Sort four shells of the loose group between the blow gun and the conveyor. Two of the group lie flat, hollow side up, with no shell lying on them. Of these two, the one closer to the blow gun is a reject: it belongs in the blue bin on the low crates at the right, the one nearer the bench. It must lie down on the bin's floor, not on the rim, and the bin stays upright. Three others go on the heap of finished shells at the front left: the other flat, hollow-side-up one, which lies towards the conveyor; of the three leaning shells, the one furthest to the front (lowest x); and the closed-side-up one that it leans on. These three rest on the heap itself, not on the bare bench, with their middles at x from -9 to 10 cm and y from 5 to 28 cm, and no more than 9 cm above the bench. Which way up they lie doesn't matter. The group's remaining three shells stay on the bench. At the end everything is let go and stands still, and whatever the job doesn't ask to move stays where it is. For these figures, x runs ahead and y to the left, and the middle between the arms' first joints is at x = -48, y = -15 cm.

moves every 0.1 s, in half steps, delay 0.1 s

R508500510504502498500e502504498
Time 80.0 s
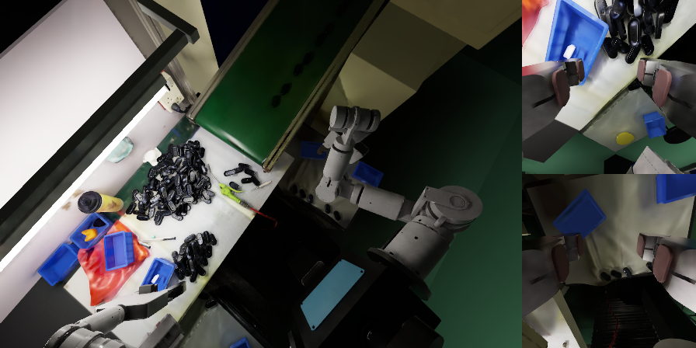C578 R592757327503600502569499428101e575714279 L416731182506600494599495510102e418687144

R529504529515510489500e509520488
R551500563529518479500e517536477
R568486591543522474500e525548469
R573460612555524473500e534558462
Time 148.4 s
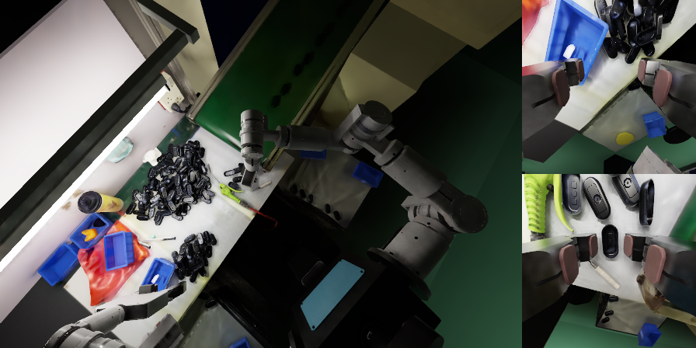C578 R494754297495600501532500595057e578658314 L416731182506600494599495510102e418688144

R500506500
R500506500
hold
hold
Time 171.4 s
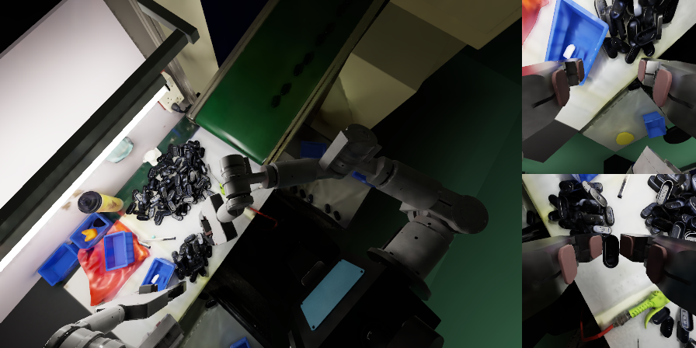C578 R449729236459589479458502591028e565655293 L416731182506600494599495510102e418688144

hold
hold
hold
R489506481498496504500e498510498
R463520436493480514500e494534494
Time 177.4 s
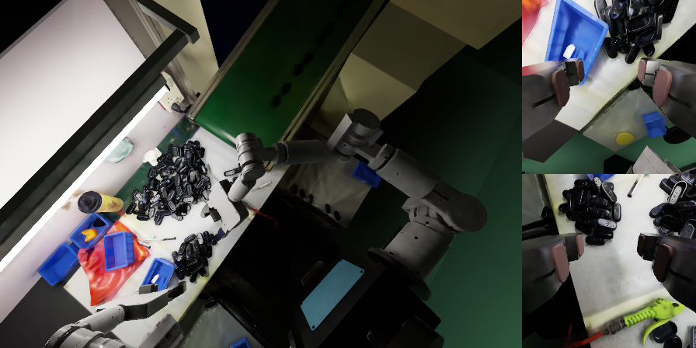C578 R461735254461586467455513588101e576664312 L416731182506600494599495510102e418688144

R537496562500512490500e521484523
R505498512
hold
hold
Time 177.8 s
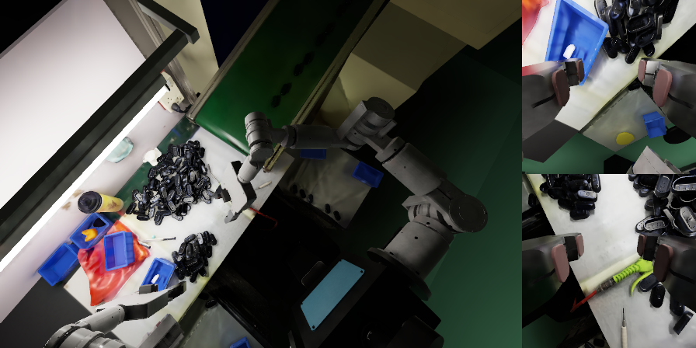C578 R465735261463588469460515590101e582660319 L416731182506600494599495510102e418688144

hold
R524524551502508490500e508498508
R575564640503524470500e525496525
R589568656502528468500e531496529
R546530580501514486500e519500517
R511506519
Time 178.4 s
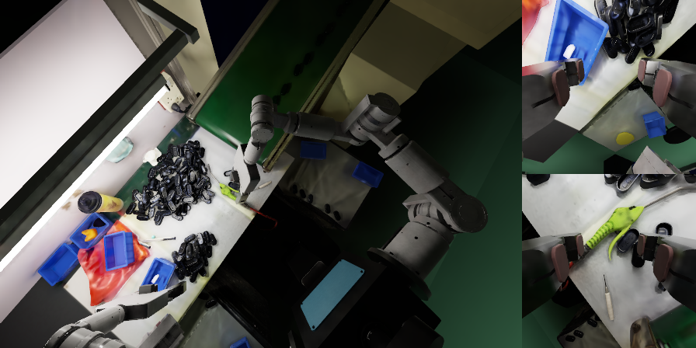C578 R479745285475594475476519595101e585660322 L416731182506600494599495510102e418688144

hold
hold
hold
R500508498
R502516496
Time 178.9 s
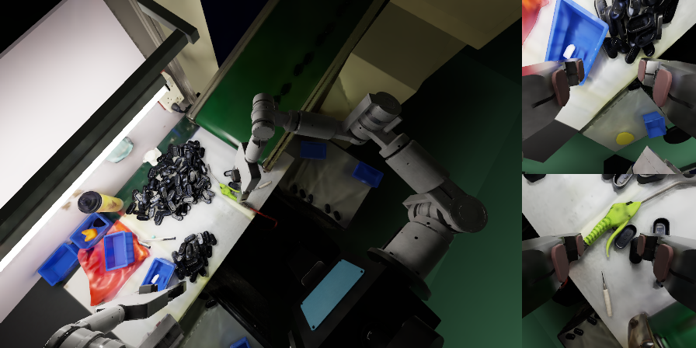C578 R478745284474593475475518595101e586660322 L416731182506600494599495510102e418688144

R502518498
R502518500
R500514500
R500510500
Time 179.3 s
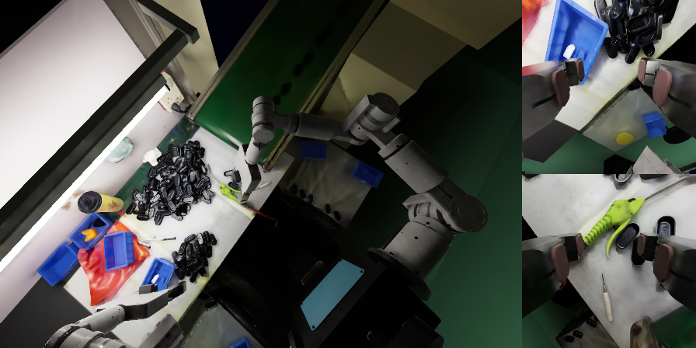C578 R479748284474593475475519595101e586662323 L416731182506600494599495510102e418688144

R506506500
R512504499
R518504499
R524502499
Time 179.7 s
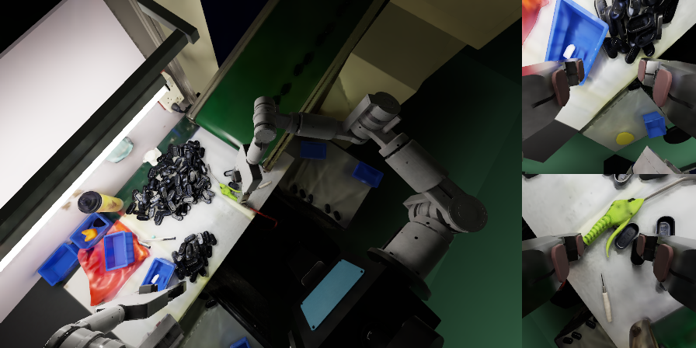C578 R479748283473593475474518595101e588662324 L416731182506600494599495510102e418688144

R530502499
R530502499
R522504499
R522504501
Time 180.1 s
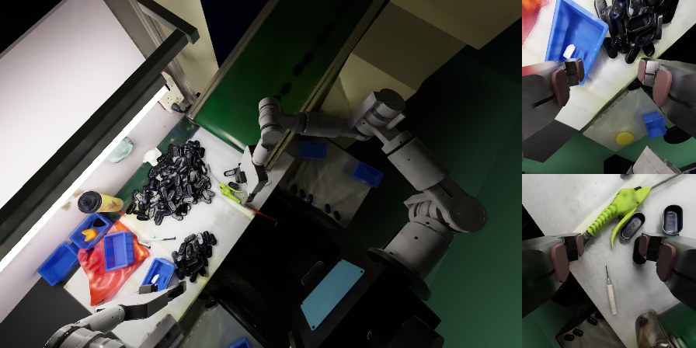C578 R485748283473593475474518595101e592663328 L416731182506600494599495510102e418688144

R526502499
R522502501
R518504501
R510490500
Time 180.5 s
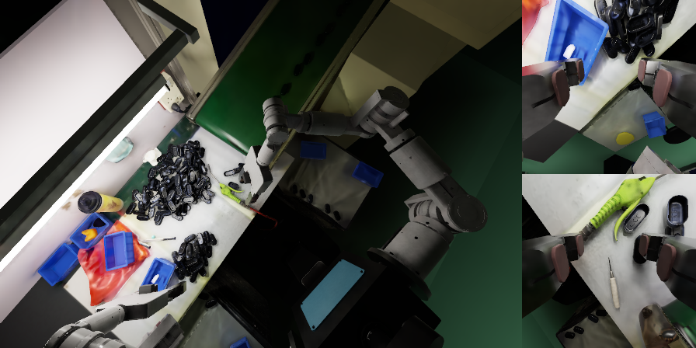C578 R489748282473593475474518595101e595663330 L416731182506600494599495510102e418688144

R504478502
R500484502
R500494510508502490500
R501500518519502483500
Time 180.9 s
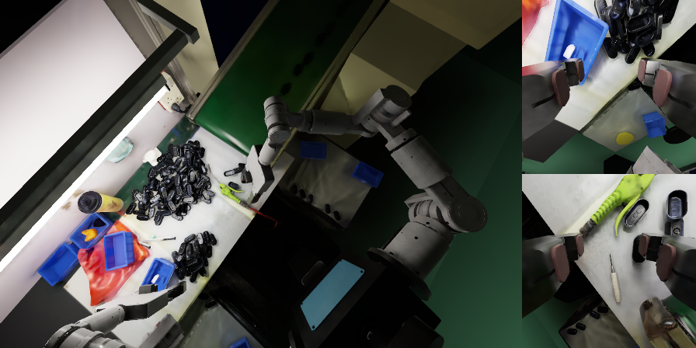C578 R491747284477595477476517596101e592660327 L416731182506600494599495510102e418688144

R495496518521502483500
R497496518521502481500
R497490518515502487500
R495484516508500494500
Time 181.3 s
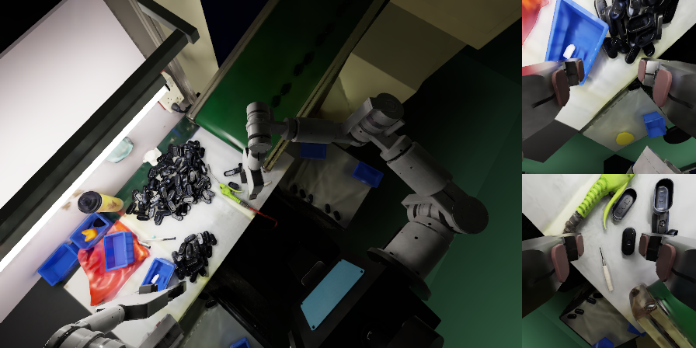C578 R490746288488599490479507598101e582653318 L416731182506600494599495510102e418688144

R499482522506500494500
R501482522506502494500
R499482520506502494500
R499482522506500494500
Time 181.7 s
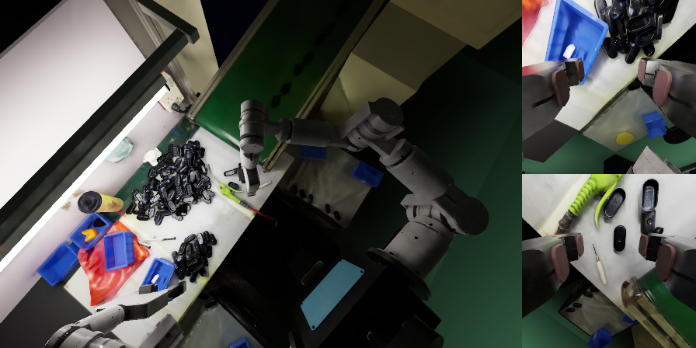C578 R490742293493600496481503598101e578648312 L416731182506600494599495510102e418688144

R497484520506500496500
R497488514
R500496506
hold
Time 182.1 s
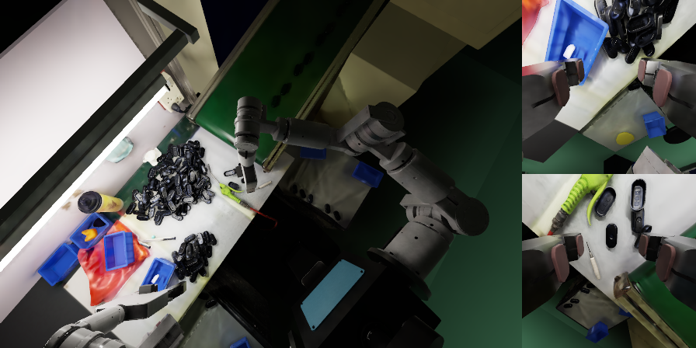C578 R490740296494600498481500598101e575646308 L416731182506600494599495510102e418688144

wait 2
R500512500500500498460
R500524502500500498460
R500526500500500500496
R502526500500500500491
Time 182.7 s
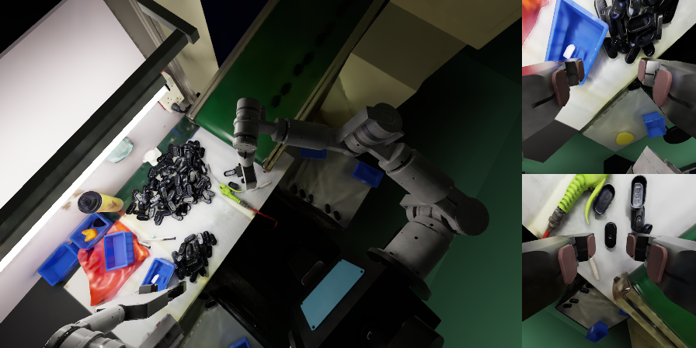C578 R490743296495600499481500598049e575647308 L416731182506600494599495510102e418688144

R502516500
R502514502
R500516502
R500518502
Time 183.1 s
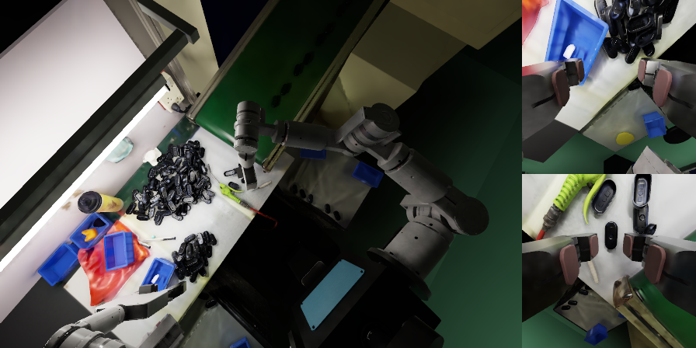C578 R490746296495600499480500598053e575649309 L416731182506600494599495510102e418688144

R500518502
R502516502
R502514502
R500512502
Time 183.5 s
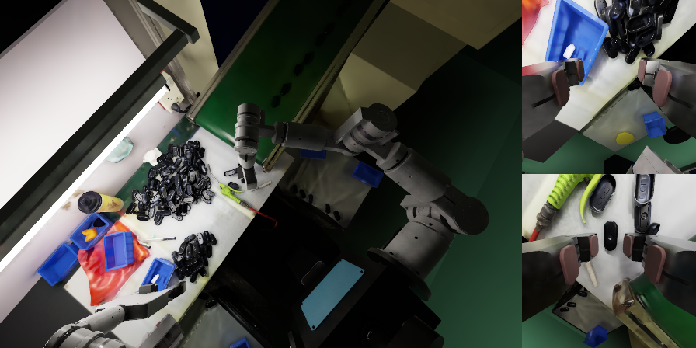C578 R490750297495600499481500598053e575651310 L416731182506600494599495510102e418688144

R500508500
R500508500
R500508500
R500508500
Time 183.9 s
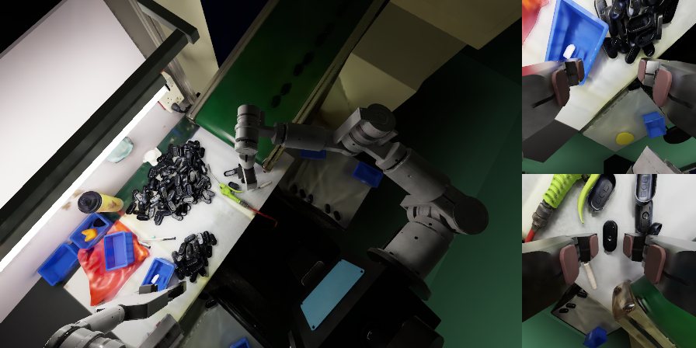C578 R490751297495600499480500598053e575652310 L416731182506600494599495510102e418688144

R500508500
R502508500
R502506500
R500506500
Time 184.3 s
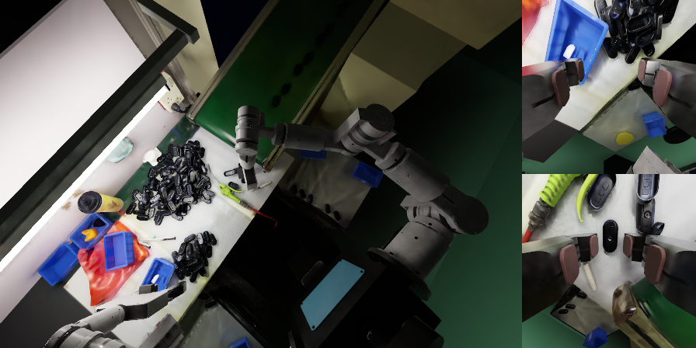C578 R490753297495600499480500598053e575653310 L416731182506600494599495510102e418688144

R500506500
R500504500
R500504500
R500504500
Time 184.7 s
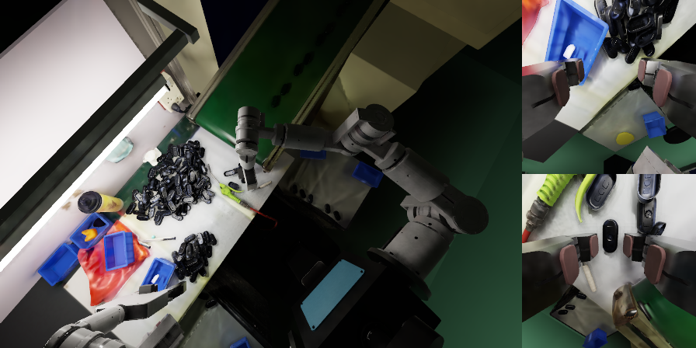C578 R490754297495600499480500598053e576653310 L416731182506600494599495510102e418688144

R500504500
R500504500
R500506500
R500506500
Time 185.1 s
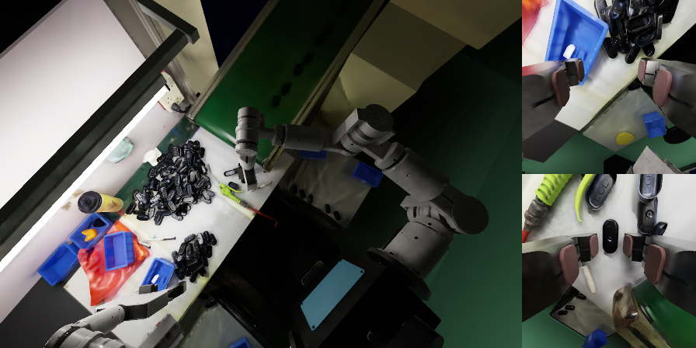C578 R490755297495600499480500598053e576653310 L416731182506600494599495510102e418688144

R500504500
R500504500
hold
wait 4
R500502500500500500472
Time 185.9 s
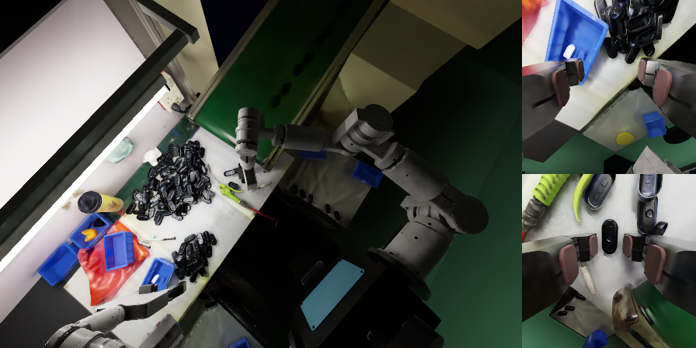C578 R490755297495600499481500598053e576654311 L416731182506600494599495510102e418688144

R500502500500500500472
hold
hold
hold
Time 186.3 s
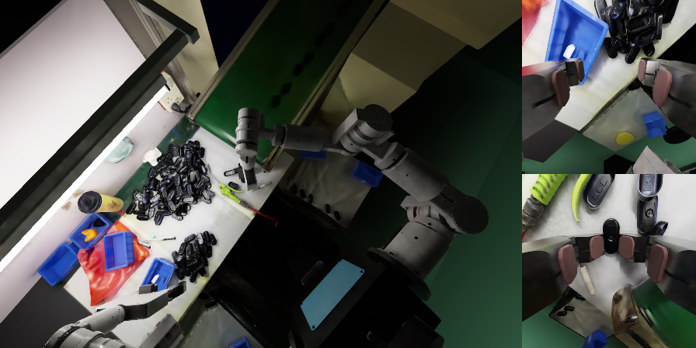C578 R490756297495600499481500598026e576654311 L416731182506600494599495510102e418688144

hold
hold
hold
hold
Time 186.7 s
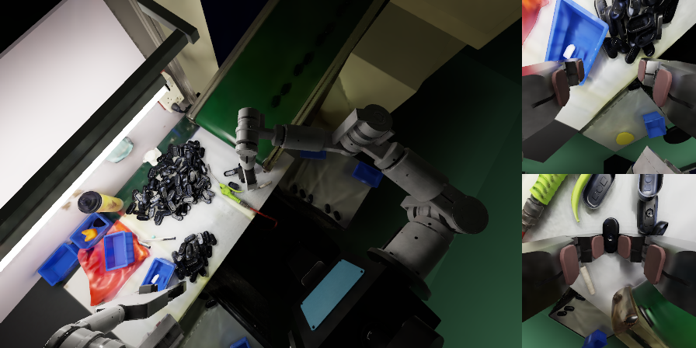C578 R490756297495600499481500598025e576654311 L416731182506600494599495510102e418688144

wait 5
R500488500
R500476500
R502472500
R500470500
R500472500
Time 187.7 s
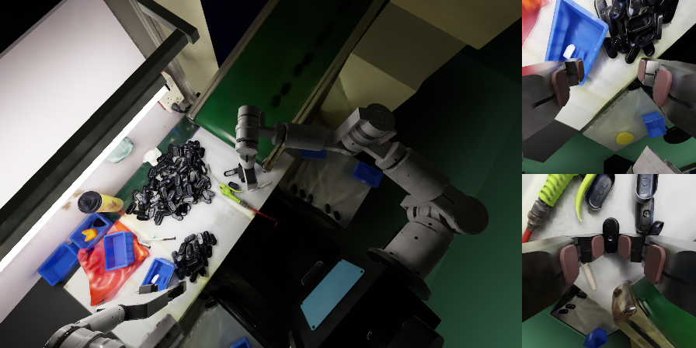C578 R490751297495600499481500598025e576652310 L416731182506600494599495510102e418688144

R498472500
R498470500
R500472500
R500484502
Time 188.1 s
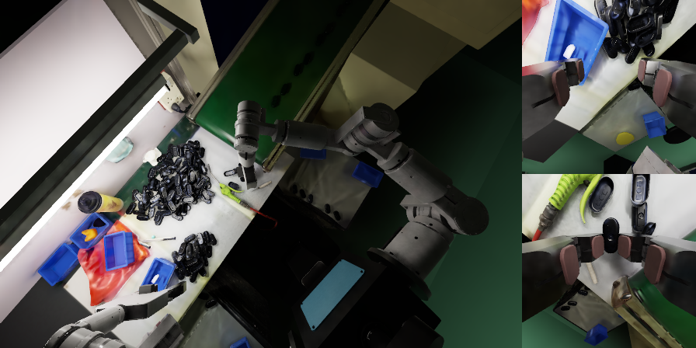C578 R490745297495600499481500598025e575649309 L416731182506600494599495510102e418688144

R500496500
hold
hold
R448490449499496514500e492504492
R346458322490486544500e477514473
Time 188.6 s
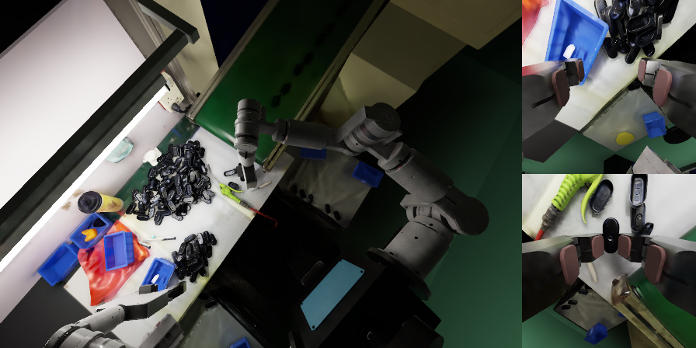C578 R486743294491600499481499598025e574649307 L416731182506600494599495510102e418688144

R300412208479478561500e468520458
R387434302484484537500e477512471
R446450371489488521500e487508483
R469470434493496514500e494506492
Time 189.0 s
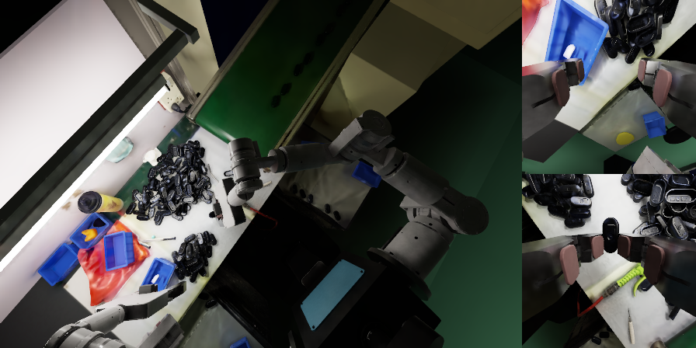C578 R458730253462591486470502595025e571650303 L416731182506600494599495510102e418688144

R494488468
R500502500
hold
hold
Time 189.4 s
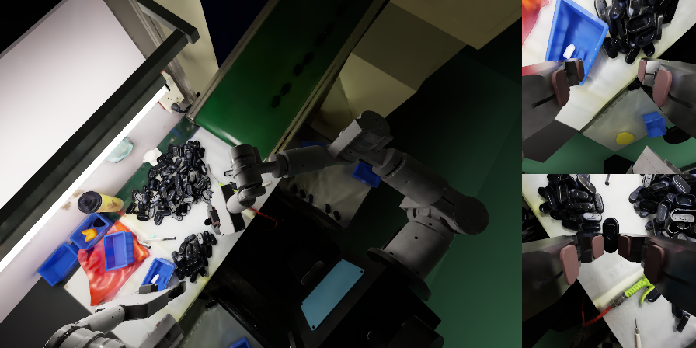C578 R457728248460590484468503595025e570652302 L416731182506600494599495510102e418688144

hold
R485508485500498502500e494506492
R446524447497496512500e483528477
R409540396495494524500e474554463
R395542355490490532500e470570451
R406528339488488531500e473568447
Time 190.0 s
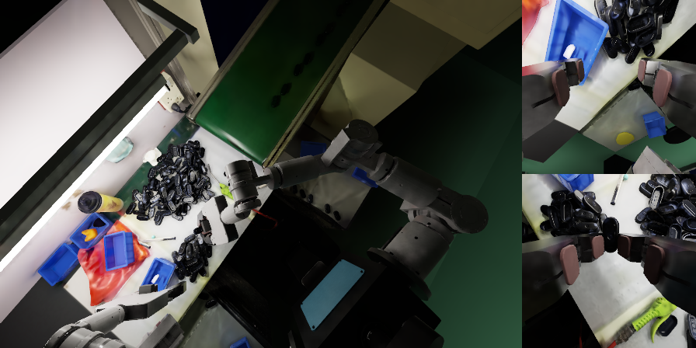C578 R439734230446582479464500593025e566660296 L416731182506600494599495510102e418688144

R427512346489488527500e479558447
R461502394491492518500e486538463
R488502455496496506500e495516486
R498502490
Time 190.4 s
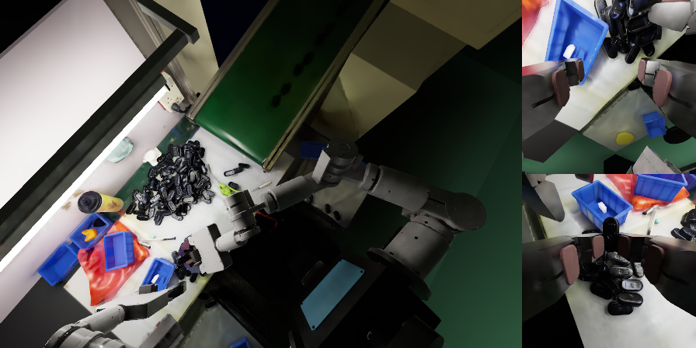C578 R429736207437572471458500591025e563669288 L416731182506600494599495510102e418688144

hold
hold
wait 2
R500514500e502512500
R500538500e502534500
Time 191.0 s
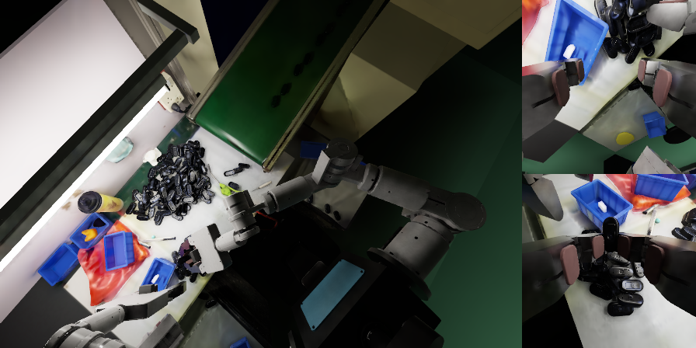C578 R429737208437572471459501591025e563670288 L416731182506600494599495510102e418688144

R502544500e504538498
R502524498e502520500
R502506498
hold
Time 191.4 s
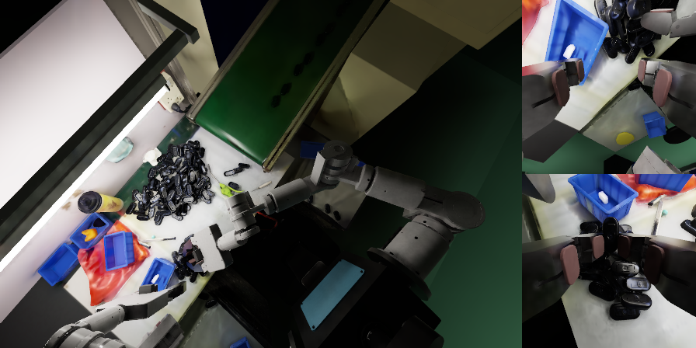C578 R429743207438573471458501591025e563675288 L416731182506600494599495510102e418688144

hold
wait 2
R500500500500500500524
R500500500500500500524
R502490502500500500507
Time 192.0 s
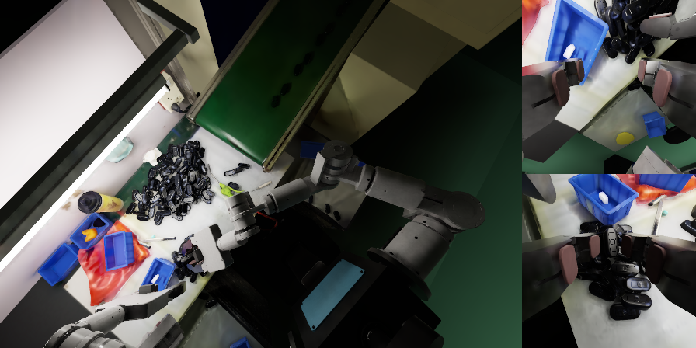C578 R429743207438573471458501591050e563674288 L416731182506600494599495510102e418688144

R504476502
R504470502
R504472502500500500505
R504472504
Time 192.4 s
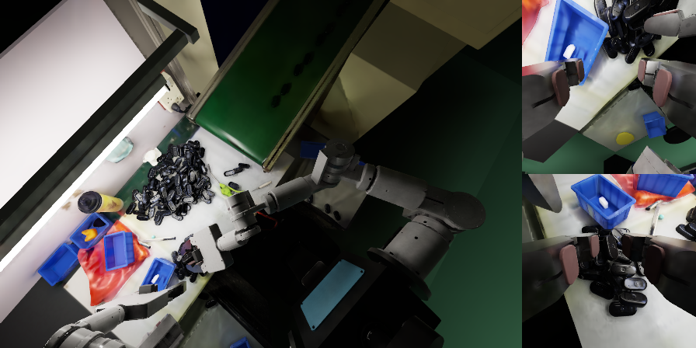C578 R430738207438572471458501591049e563672289 L416731182506600494599495510102e418688144

R506472504
R506474502
R502486502
R500496502
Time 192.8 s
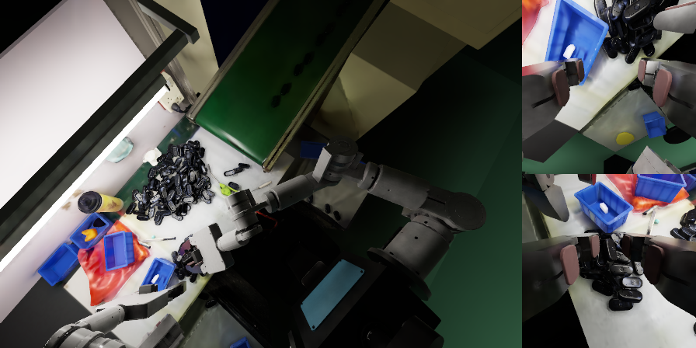C578 R431733208438572471458501591050e563670290 L416731182506600494599495510102e418688144

hold
hold
hold
hold
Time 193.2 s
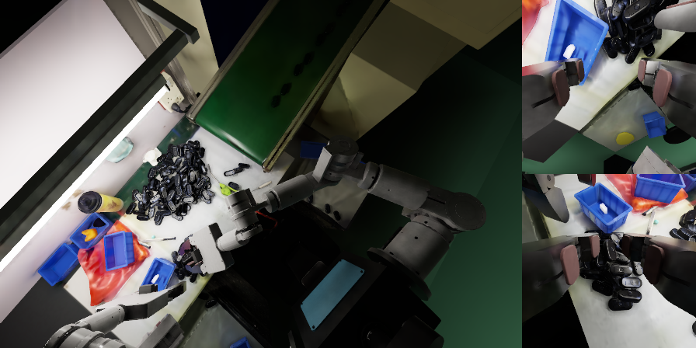C578 R431733208438572471458501591049e563670290 L416731182506600494599495510102e418688144

hold
hold
hold
hold
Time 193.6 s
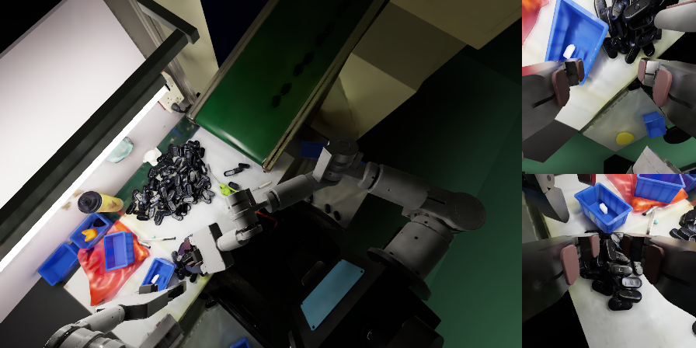C578 R431733208438572471458501591050e563670290 L416731182506600494599495510102e418688144

hold
hold
R500500500500500500505
hold
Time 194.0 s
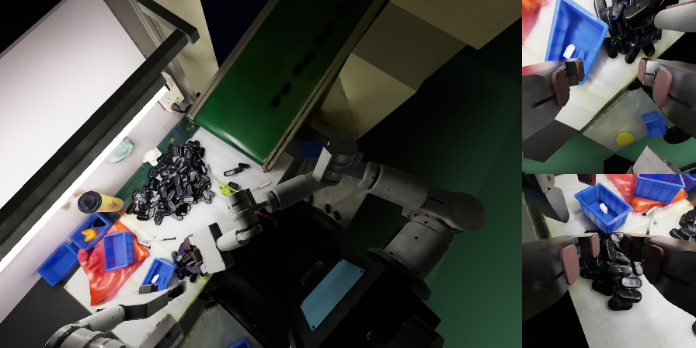C578 R431733208438572471458501591050e563670290 L416731182506600494599495510102e418688144

hold
hold
hold
hold
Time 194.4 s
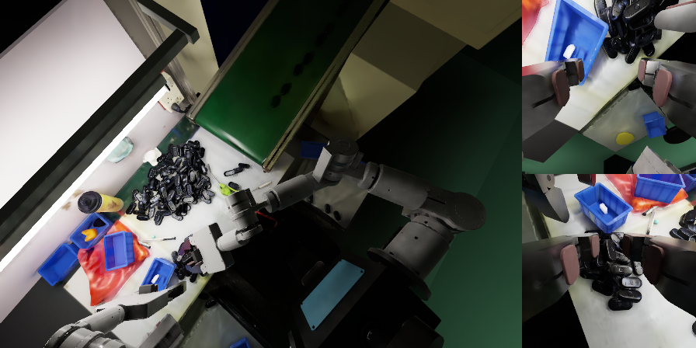C578 R431733208438572471458501591050e563670290 L416731182506600494599495510102e418688144

hold
hold
hold
hold
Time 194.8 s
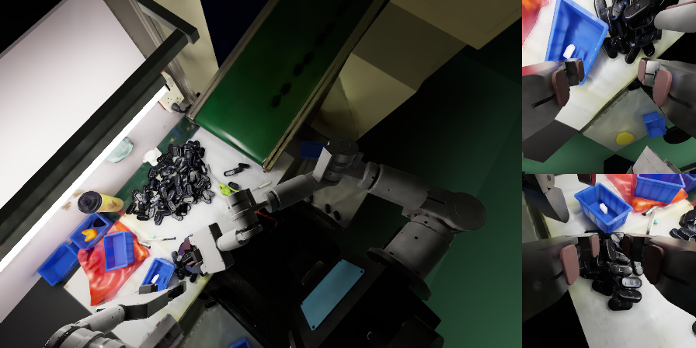C578 R431733208438572471458501591050e563670290 L416731182506600494599495510102e418688144

hold
hold
hold
R504490504500500500540
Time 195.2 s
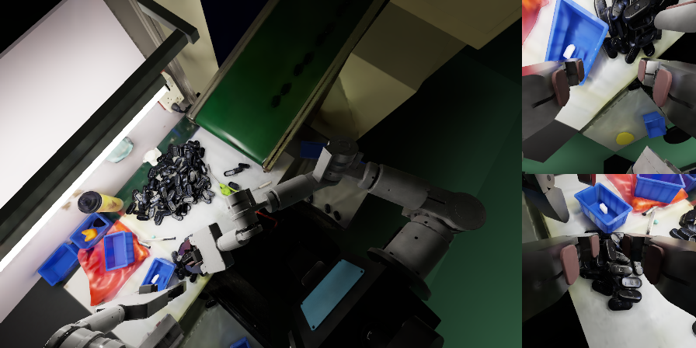C578 R431733208438572471458501591050e563669290 L416731182506600494599495510102e418688144

R510482510500500500540
R511478513500502500526
R513478515500502500512
R513476515
